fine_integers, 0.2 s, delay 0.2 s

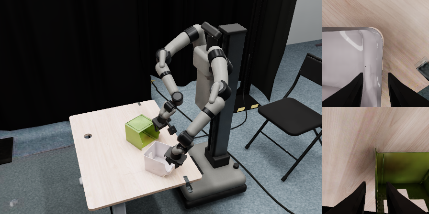R 355 107 85, 14 -32 -94, 92 40 0, 26. L 372 386 54, 2 -23 -97, -62 76 -19, 33. Camera 861 1486 1246, -29 -77 -56, -93 36 0
35464,10668,8461,15470,23660,-2741,2648,37202,38619,5439,10029,-28903,3524,3303

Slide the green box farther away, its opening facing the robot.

35253,10926,7760,15277,23960,-2633,2438,37193,38621,5424,10032,-28913,3514,3400
